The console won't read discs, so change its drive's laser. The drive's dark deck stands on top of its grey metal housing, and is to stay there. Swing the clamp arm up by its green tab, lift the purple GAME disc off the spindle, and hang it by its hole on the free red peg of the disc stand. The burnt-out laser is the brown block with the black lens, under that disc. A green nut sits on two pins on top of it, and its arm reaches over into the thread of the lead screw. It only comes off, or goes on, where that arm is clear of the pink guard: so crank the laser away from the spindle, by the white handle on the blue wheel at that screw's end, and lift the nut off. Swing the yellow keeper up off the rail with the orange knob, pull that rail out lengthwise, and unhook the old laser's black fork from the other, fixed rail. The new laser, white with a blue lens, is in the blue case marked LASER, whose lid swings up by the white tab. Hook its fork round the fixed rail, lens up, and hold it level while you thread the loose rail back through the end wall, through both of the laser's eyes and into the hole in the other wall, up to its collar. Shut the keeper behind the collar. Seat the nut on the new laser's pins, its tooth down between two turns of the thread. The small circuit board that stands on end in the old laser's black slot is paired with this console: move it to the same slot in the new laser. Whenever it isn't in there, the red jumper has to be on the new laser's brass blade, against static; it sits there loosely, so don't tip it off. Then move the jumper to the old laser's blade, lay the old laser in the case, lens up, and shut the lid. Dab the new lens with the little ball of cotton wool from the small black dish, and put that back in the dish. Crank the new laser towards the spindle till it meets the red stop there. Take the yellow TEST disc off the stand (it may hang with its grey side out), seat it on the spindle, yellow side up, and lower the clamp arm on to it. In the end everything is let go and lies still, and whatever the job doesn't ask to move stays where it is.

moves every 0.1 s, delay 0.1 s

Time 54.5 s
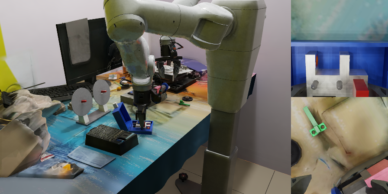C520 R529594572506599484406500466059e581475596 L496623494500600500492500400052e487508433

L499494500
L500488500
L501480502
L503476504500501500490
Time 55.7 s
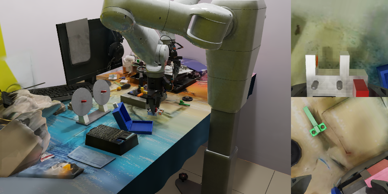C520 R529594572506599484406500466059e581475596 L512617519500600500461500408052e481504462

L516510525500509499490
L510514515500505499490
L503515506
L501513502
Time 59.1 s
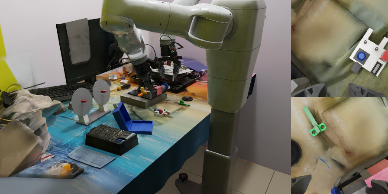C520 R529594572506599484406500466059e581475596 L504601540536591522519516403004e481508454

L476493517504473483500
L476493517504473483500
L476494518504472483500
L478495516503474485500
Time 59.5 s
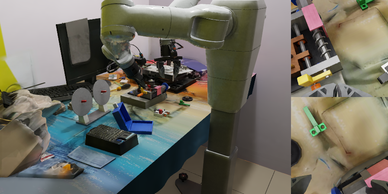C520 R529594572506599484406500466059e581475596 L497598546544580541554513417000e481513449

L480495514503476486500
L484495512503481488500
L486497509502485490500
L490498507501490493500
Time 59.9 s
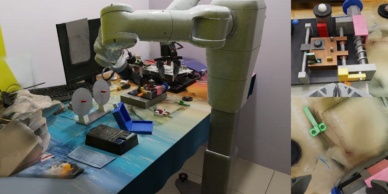C520 R529594572506599484406500466059e580475596 L490596552543570558578503438000e482517445

L493499504501493496500
L497499502501497499500
hold
hold
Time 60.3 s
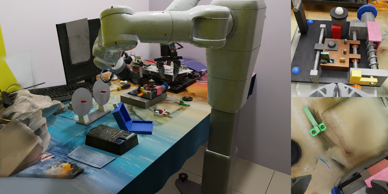C520 R529594572506599484406500466059e580475596 L487596553541567562583500444000e482518444

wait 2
L502503504
L505507508
L509513512
L510516515
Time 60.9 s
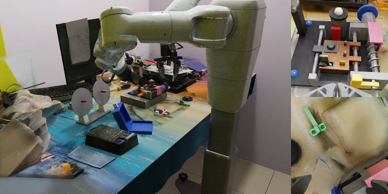C520 R529594572506599484406500466059e580475596 L489598555541567562583501444000e481519446

L510512509
L508506503
L508499497
L510495493
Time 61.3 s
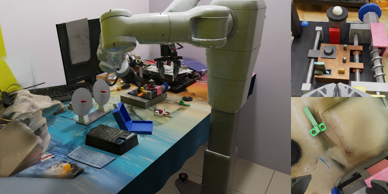C520 R529594572506599484406500466059e580475596 L492601558541567562583501444000e481520449

L510492492
L509491493
L510493492
L511495491
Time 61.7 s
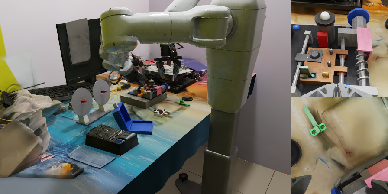C520 R529594572506599484406500466059e580475596 L496598555541567562583500444000e482519445

L510498492
L509499493
L504500496
L502500499
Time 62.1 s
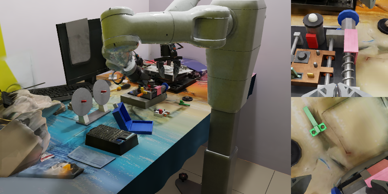C520 R529594572506599484406500466059e580475596 L500598553542567562583500444000e482519442

hold
hold
L495500503
L491501506
L483501512
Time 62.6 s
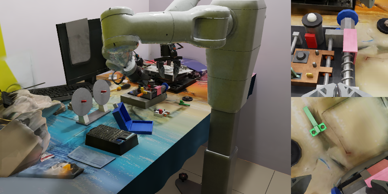C520 R529594572506599484406500466059e580475596 L498598553541567562583500444000e482519443

L479501517
L482506514
L488510509
L495512504
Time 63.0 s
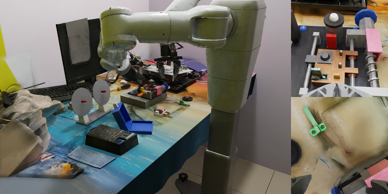C520 R529594572506599484406500466059e580475596 L492599558541567562583501444000e481519448

L498512501
L499508499
L499504499
L503501498
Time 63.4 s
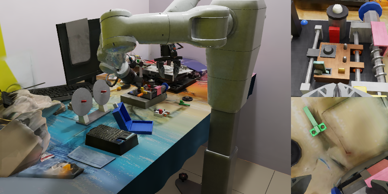C520 R529594572506599484406500466059e580475596 L492602559541567562583500444000e480521450

L506500495
L508497493
L507493494
L508490494
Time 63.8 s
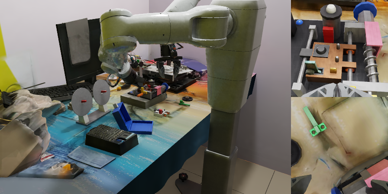C520 R529594572506599484406500466059e580475596 L494601557541567562583500444000e481520447

L509490493
L510492492
L511495492
L511498492
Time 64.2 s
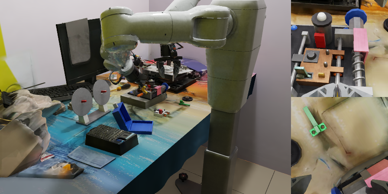C520 R529594572506599484406500466059e580475596 L497598555541567562583501444000e482519444

L510499493
L505500495
L502501498
hold
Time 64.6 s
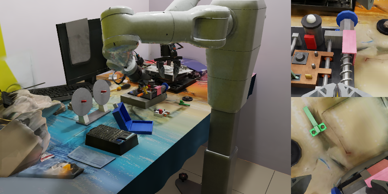C520 R529594572506599484406500466059e580475596 L500597553541567562583500444000e483518442

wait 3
R497500500501497501500 L501501498
R493501500503495502500 L503502496
R483501499506489504500 L504502496
R476502498509483506500 L503502496
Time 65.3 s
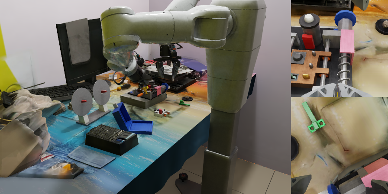C520 R527594573505599488408499461059e579475594 L501598552541567562583500444000e483518441

R468502496511478508500 L499497495
R465502496513475509500 L495493494
R464503495512476508500 L489490493
R465504495511479507500 L487489492
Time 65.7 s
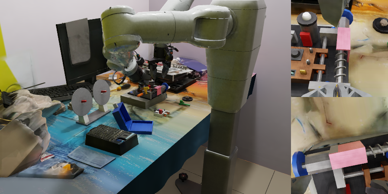C520 R513595572494600504425498434059e571474587 L501597550542567561583500444000e483518439

R468506495507486504500 L482500492498501503500
R471508494503493502500 L480511494497502505500
R479507496 L480518495497502505500
R487506497 L481521496497502505500
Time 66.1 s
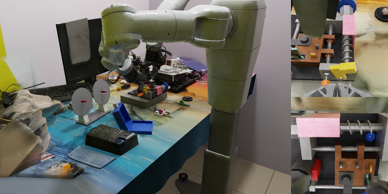C520 R501597570486598511437500422059e563476582 L494598547540570559581502442000e484517439

R495503498 L486517497497502503526
R499501499 L491510498498501502526
L495504499500500501519
L499502500
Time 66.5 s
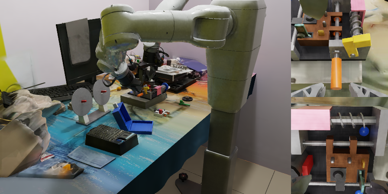C520 R499598570486598511438500422059e561478581 L490603545538574555580503440024e483517441

hold
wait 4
R497507498 L500503503499500499500
R494513497500499500500 L502506505497500499500
R493522498 L507512509497500499500
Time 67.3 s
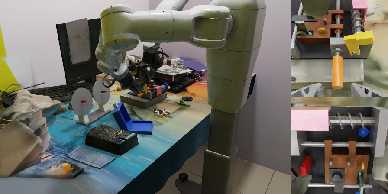C520 R498600569486598511438500421059e559480581 L490605546539575554580502440026e482518444

R494528501 L509516513498500499500
R497524502 L508514510
R498517502 L505509506
R498508502 L502503503
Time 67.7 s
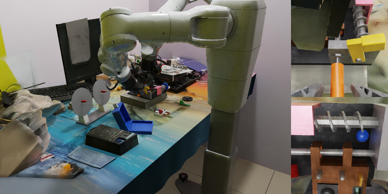C520 R496608569486598511438500421059e555485580 L492611550539575553580500440026e481519448

R499504501 L501500502
hold
hold
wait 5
R500500500500499500460 L500500500500500500474
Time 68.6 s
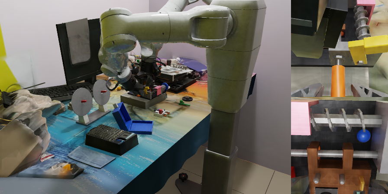C520 R496609569486598511438500421059e554486580 L493611550539575553580500440026e481520449

R500500500500499500460 L500500500500500500474
R501500500500500500460 L500500500500500500486
R501500500500500500460 L500500500500500500489
R501500500500500500460 L500500500500500500489
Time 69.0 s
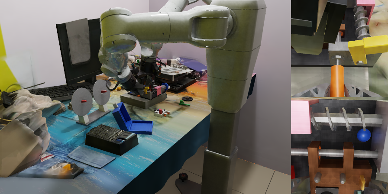C520 R496609569486598511439500421052e554486580 L493611550539575553580500440012e481520449

L500500500500500500489
L496500495
L492500490
L485500480
L479501474
